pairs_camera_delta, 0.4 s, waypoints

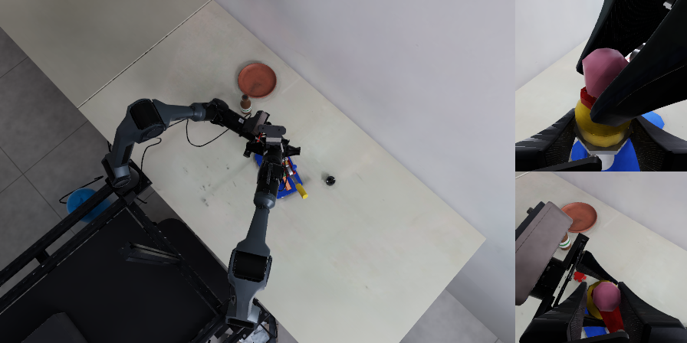R 53 -104 1218, 8 -49 87, 99 9 -4, 35. L 56 -88 1276, 84 47 26, -42 88 -24, 56. Camera 1337, 0 -27 -96

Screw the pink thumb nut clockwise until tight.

R: position x=+3 y=+0 z=-3 rotation rx=-0.1 ry=-4.8 rz=-17.1 grip=-1 | L: rotation rx=+0.0 ry=+0.0 rz=+0.0 grip=-41
